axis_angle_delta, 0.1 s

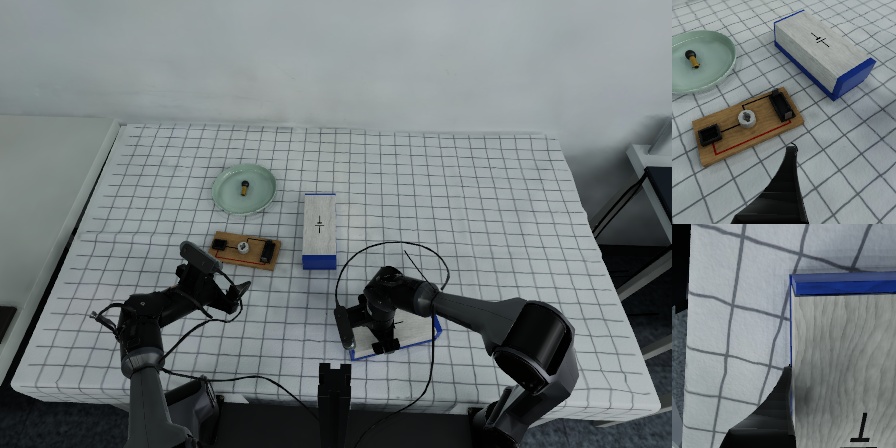R 178 -61 45, 0 -2 -100, 96 29 0, 82. L 233 247 167, 66 -42 -62, -54 -84 0, 70. Camera -133 21 928, 55 2 -83, 5 -100 1

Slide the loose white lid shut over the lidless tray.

right position: 0.0 0.0 0.0; gripper: 7.1
left position: 0.0 0.0 0.0; gripper: 7.0
